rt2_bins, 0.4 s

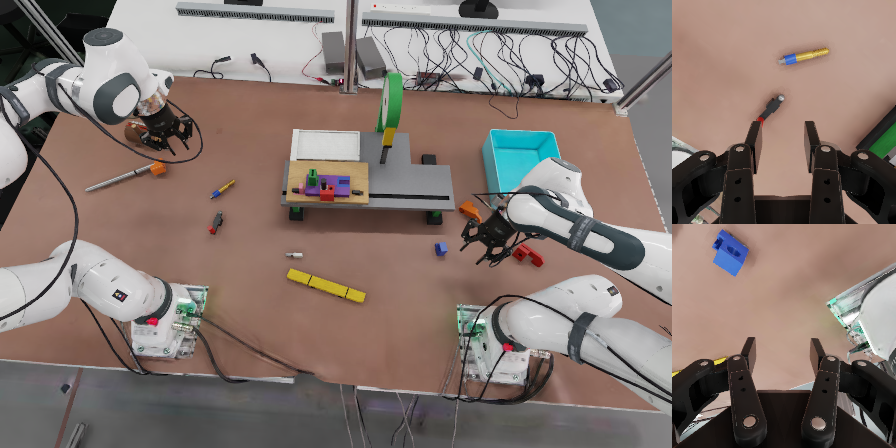R 181 -402 178, -33 30 -90, -64 -76 -2, 52. L 397 460 320, 0 0 -100, 58 -81 0, 35. Camera -163 -22 1113, 41 2 -91, 7 -100 1

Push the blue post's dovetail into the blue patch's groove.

0 151 132 118 151 149 63 103 128 128 128 128 128 128 155
